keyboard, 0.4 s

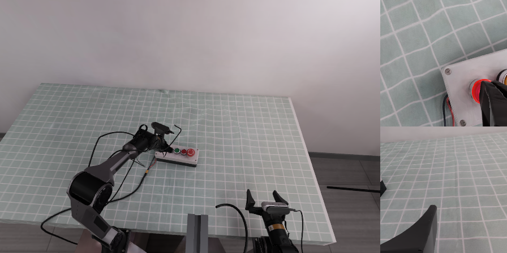R 293 800 243, -4 31 95, 100 10 0, 100. L -113 837 471, 17 91 37, 89 1 -45, 0. Camera 935, 1 82 57, 100 -2 0

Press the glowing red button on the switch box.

L> d1 r8
